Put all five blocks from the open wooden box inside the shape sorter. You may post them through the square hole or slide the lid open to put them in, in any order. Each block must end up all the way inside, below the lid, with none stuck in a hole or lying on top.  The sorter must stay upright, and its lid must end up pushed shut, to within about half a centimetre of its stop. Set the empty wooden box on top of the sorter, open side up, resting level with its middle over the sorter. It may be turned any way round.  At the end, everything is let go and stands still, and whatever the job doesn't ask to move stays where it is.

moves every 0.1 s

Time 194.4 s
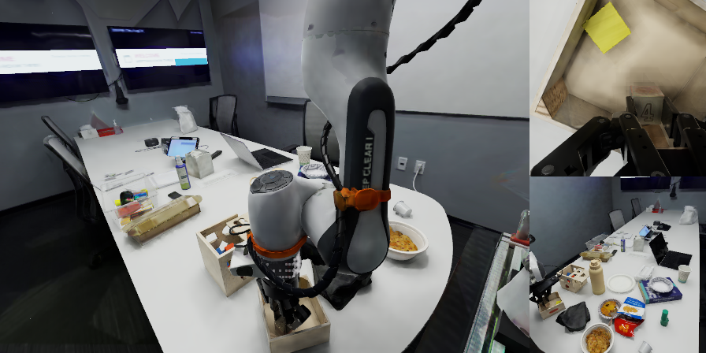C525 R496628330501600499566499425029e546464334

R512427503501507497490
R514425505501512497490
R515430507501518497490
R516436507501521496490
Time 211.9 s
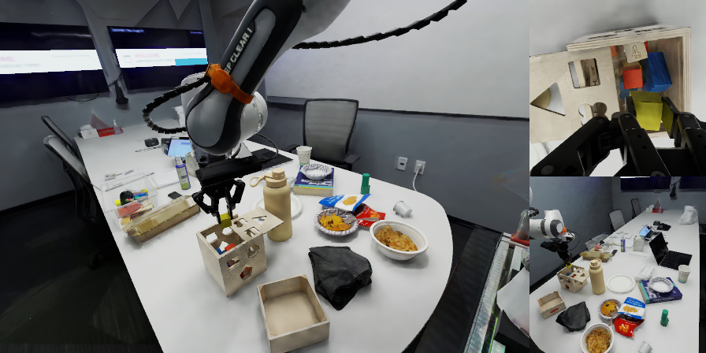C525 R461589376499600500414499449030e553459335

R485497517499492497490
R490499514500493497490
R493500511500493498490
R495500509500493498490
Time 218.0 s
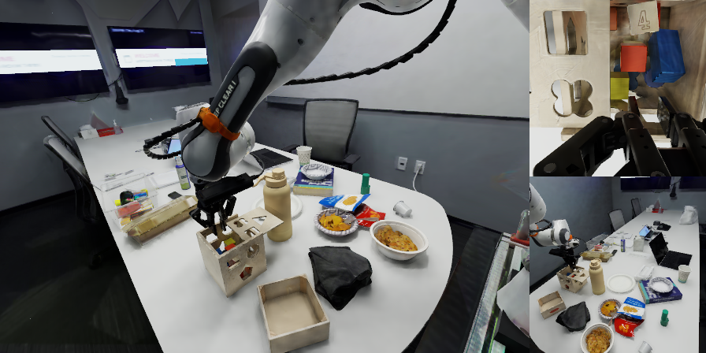C525 R455601383500600502422501438020e545470341

R548461491508500507476
R558476492511500509485
R564489492512500510495
R565494492511500510500
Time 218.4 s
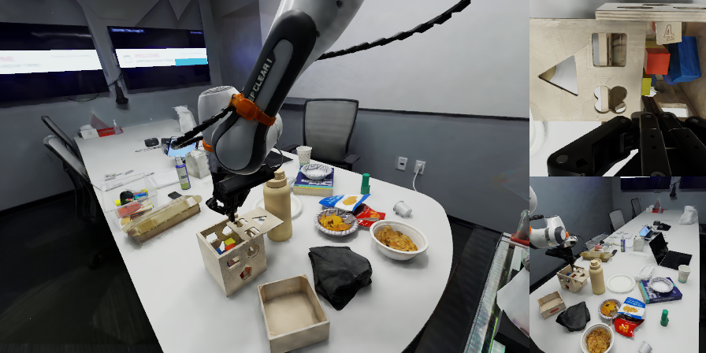C525 R465594384493599511422501438000e553459336

R564495492511500511500
R549494491507500508500
R547493496506500507500
R545494502506499507500
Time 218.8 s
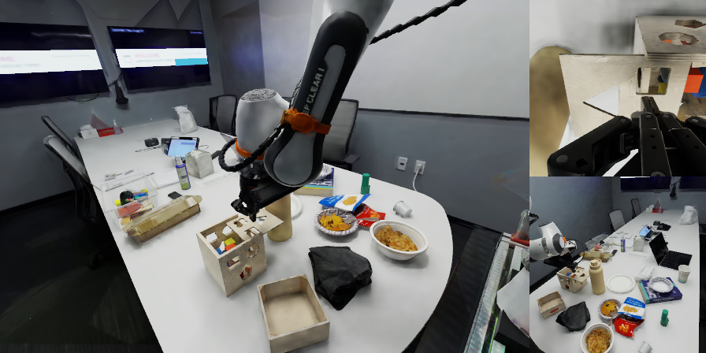C525 R481595384485596522422502438000e559452331

R548495509507499508500
R539496505505500506500
R537498508503500505500
R535498512502500505500
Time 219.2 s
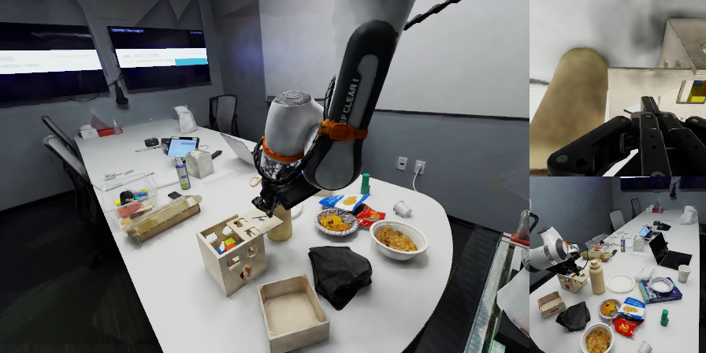C525 R492596389480594528422502438000e560451329

R537499519502499505500
R531499516502499504500
R531505517502498503500
R531511519503498503500
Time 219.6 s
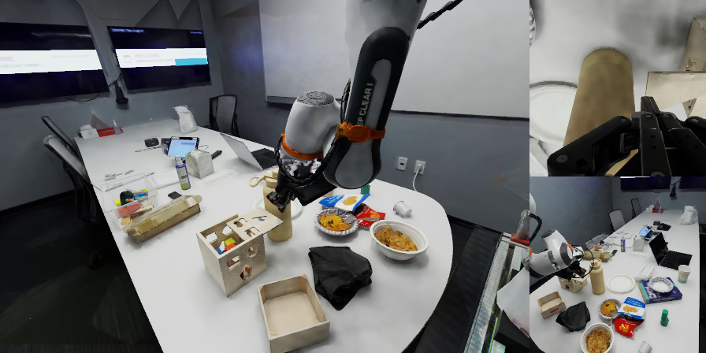C525 R501596394477593530420500440000e561451331

R531515521503497503500
R522529515502497502500
R511540508502497501500
R503534503501497501500
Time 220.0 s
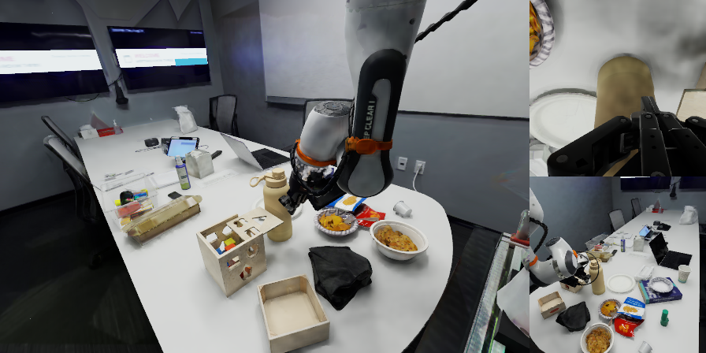C525 R508603397476592531421500439000e556455334

R488525495501497500500
R476514489
R463505482498499498500
R458501477494500496500
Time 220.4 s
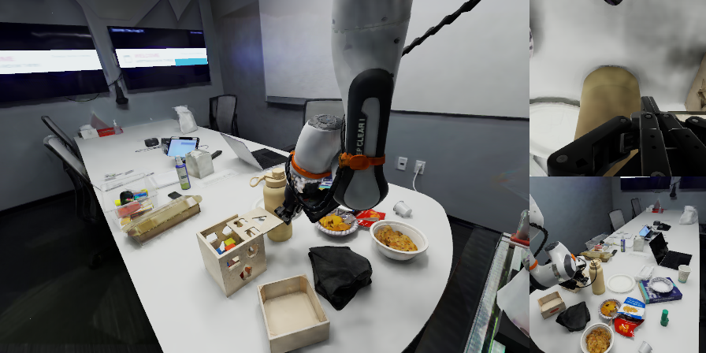C525 R503608393476593529423500437000e551459333

R466500481493501494500
R470495486493502494500
R476491489493502495500
R479491490493501495500
